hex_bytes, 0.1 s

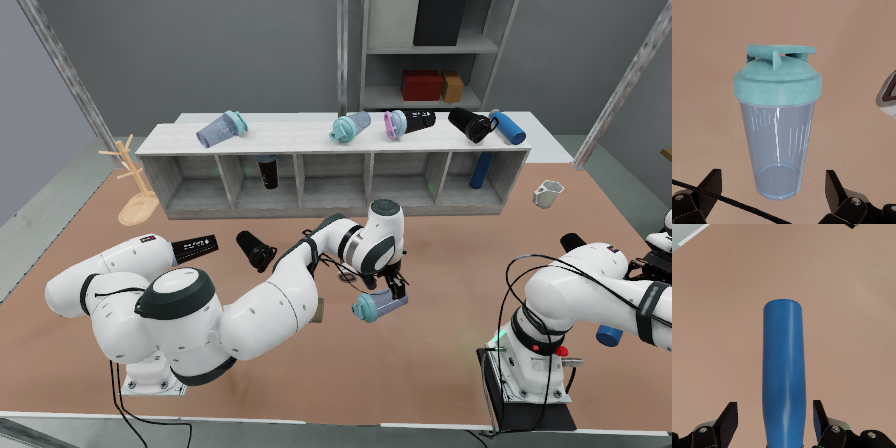R 906 857 538, -27 93 -27, -70 0 71, 66. L 153 847 578, 12 99 6, -43 0 90, 87. Camera 967, -1 70 71, 100 1 0

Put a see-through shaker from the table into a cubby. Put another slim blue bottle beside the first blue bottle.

80E80382E8008008003F27FD800828800800800051
